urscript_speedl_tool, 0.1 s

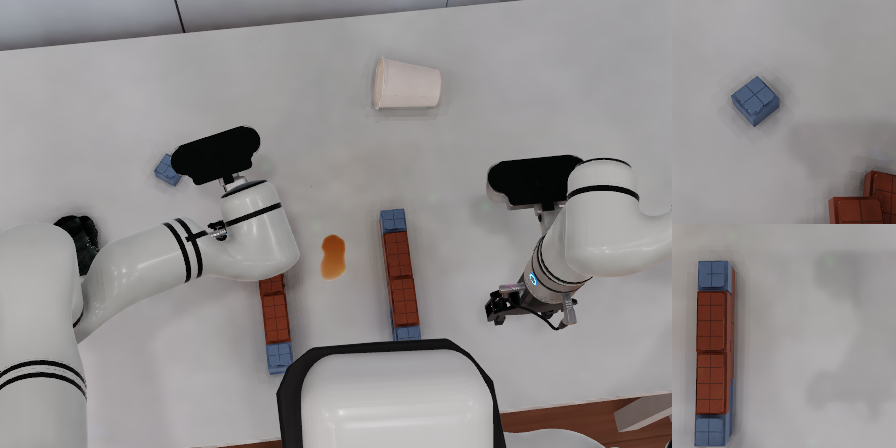R 214 1009 272, 0 100 0, 99 0 14, 46. L -119 1105 417, -13 93 35, 94 1 33, 31. Camera 1162, 0 94 35, 100 0 0

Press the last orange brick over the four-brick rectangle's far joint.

speedl(in_tool([0.000, 0.000, 0.000, 0.00, 0.00, 0.00]), a=5) # right
rq_move(58) # right
speedl(in_tool([-0.002, 0.040, -0.002, -0.24, 0.04, 0.51]), a=5) # left
rq_move(178) # left
